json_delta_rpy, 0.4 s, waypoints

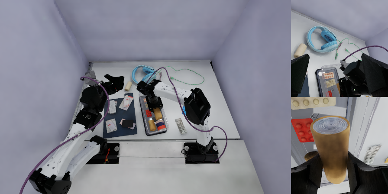R 245 -37 68, 12 -15 -98, 24 -96 17, 42. L 304 200 320, 98 -17 -1, -13 -77 62, 96. Camera -114 37 846, 51 0 -86, 0 -100 0

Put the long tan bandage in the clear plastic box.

{"right": {"position": {"x": -1.3, "y": -3.7, "z": -20.0}, "rotation": {"roll": -0.2, "pitch": -2.5, "yaw": -0.7}, "grip": 0.31}, "left": {"position": {"x": 0.0, "y": -0.1, "z": 0.3}}}
